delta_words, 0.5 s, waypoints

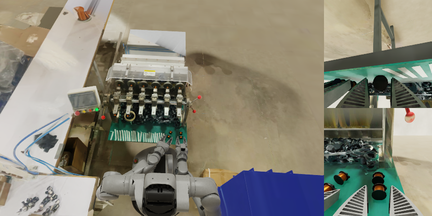R 194 1456 657, 6 35 94, 100 0 -6, 44. L 86 1455 664, 40 44 80, -90 -1 44, 44. Camera 1469, 2 83 55, 100 -2 0

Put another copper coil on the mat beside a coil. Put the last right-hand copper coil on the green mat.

R left 1 away 1 open 4 L left 2 away 1 tipaway 0 open 4
